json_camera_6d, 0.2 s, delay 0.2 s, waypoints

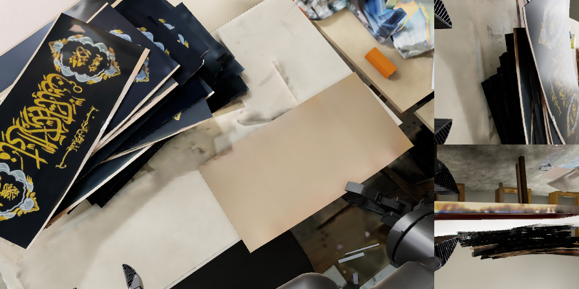R 345 122 1012, -88 -42 24, -7 -38 -92, 52. L -257 286 838, -37 -57 73, 90 -42 13, 105. Camera 1021, 0 -25 -97
{"right": {"position": [0.345, 0.122, 1.012], "rotation": [-0.477, 0.825, -0.302, -0.072, -0.379, -0.923], "gripper": 0.052}, "left": {"position": [-0.257, 0.286, 0.838], "rotation": [-0.236, -0.707, -0.667, 0.899, -0.419, 0.125], "gripper": 0.105}}

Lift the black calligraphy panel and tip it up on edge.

{"right": {"position": [0.341, 0.113, 1.014], "rotation": [-0.479, 0.825, -0.301, -0.069, -0.377, -0.924], "gripper": 0.050}, "left": {"position": [-0.257, 0.286, 0.838], "rotation": [-0.236, -0.707, -0.667, 0.899, -0.419, 0.125], "gripper": 0.105}}
